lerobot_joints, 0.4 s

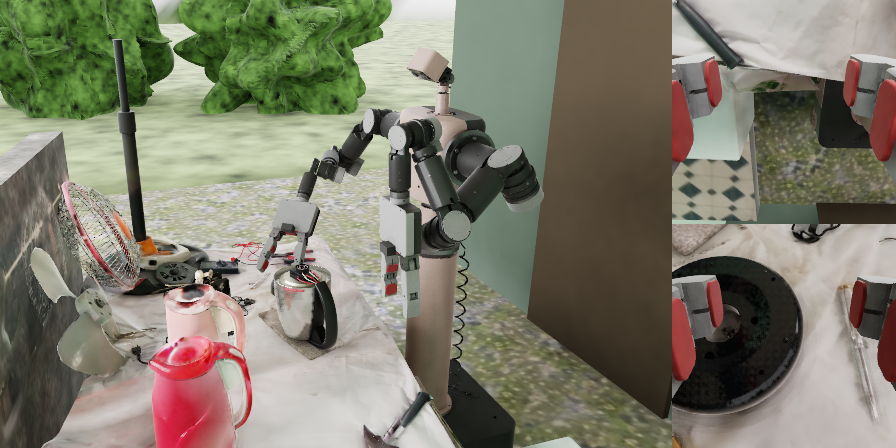R joints -80 46 -152 124 8 -48 -152, 479 -196 56, 49 50 -71, 71 -70 -1, 106. L joints -147 -72 116 -114 -73 148 -71, 331 430 216, -3 2 -100, -3 -100 -2, 105. Camera 959 1676 930, -33 -88 -34, -94 35 0
{"right_j1.pos": -80.1, "right_j2.pos": 46.2, "right_j3.pos": -152.3, "right_j4.pos": 124.5, "right_j5.pos": 8.3, "right_j6.pos": -47.7, "right_j7.pos": -152.3, "right_grip.pos": 100, "left_j1.pos": -147.3, "left_j2.pos": -72.4, "left_j3.pos": 116.0, "left_j4.pos": -114.4, "left_j5.pos": -73.3, "left_j6.pos": 148.1, "left_j7.pos": -70.5, "left_grip.pos": 99}

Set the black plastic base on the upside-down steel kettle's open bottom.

{"right_j1.pos": -81.6, "right_j2.pos": 47.1, "right_j3.pos": -152.6, "right_j4.pos": 125.1, "right_j5.pos": 5.9, "right_j6.pos": -48.0, "right_j7.pos": -151.7, "right_grip.pos": 70, "left_j1.pos": -147.3, "left_j2.pos": -72.4, "left_j3.pos": 116.0, "left_j4.pos": -114.4, "left_j5.pos": -73.3, "left_j6.pos": 148.1, "left_j7.pos": -70.5, "left_grip.pos": 100}
